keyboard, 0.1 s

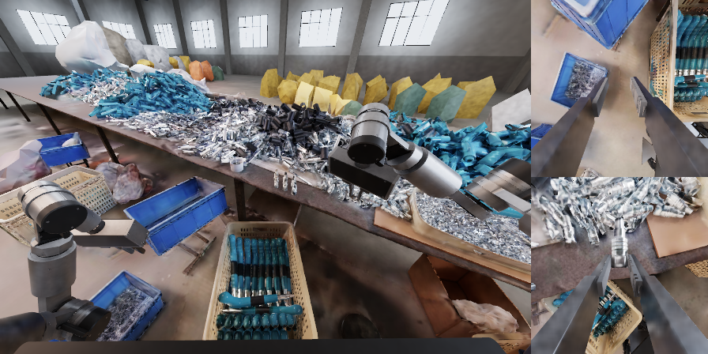R 288 364 435, 30 89 34, 69 4 -73, 20. L -398 504 333, 0 96 28, 100 0 1, 27. Base. Camera 449, 0 56 83, 100 -1 0

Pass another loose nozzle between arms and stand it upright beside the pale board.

R> a17 r3 w8 i1 q5 x20
